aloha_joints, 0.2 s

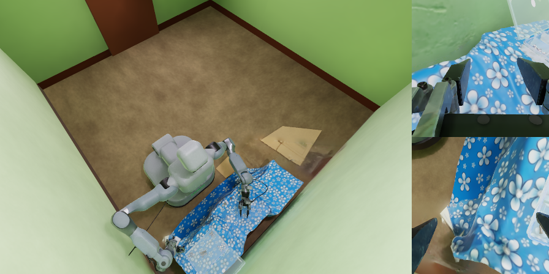R joints -60 -17 12 106 27 19 -75, 283 -390 170, -14 31 -94, 91 41 0, 101. L joints 75 -52 -28 -114 -39 24 28, 478 111 158, 66 -71 -25, -68 -70 21, 50. Camera 440 -253 1860, -36 31 -88, 66 76 0
[1.309, -0.910, -0.495, -1.989, -0.685, 0.416, 0.496, 0.50, -1.050, -0.298, 0.209, 1.856, 0.477, 0.331, -1.315, 1.00]

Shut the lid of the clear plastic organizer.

[1.174, -0.931, -0.397, -1.895, -0.684, 0.390, 0.533, 0.49, -1.106, -0.354, 0.220, 1.857, 0.503, 0.357, -1.262, 1.00]
